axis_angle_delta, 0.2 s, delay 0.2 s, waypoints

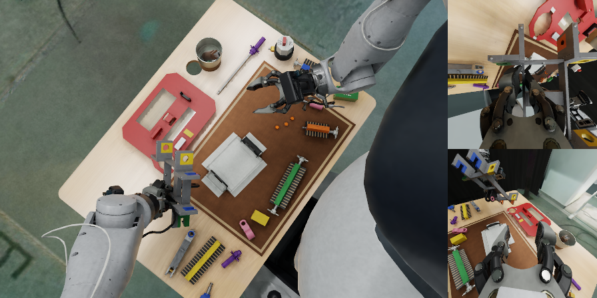R 334 -159 223, 61 76 -20, 79 -60 13, 54. L 372 140 126, -5 -42 -91, 51 -79 34, 5. Camera 224 105 1109, 10 -14 -98, -80 -60 0

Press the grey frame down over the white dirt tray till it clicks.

right position: -3.6 4.8 0.0; rotation: 0.22 -0.50 0.84 11.7; gripper: 5.4
left position: -2.0 -4.0 1.0; rotation: -0.63 0.61 0.47 12.0; gripper: 0.0
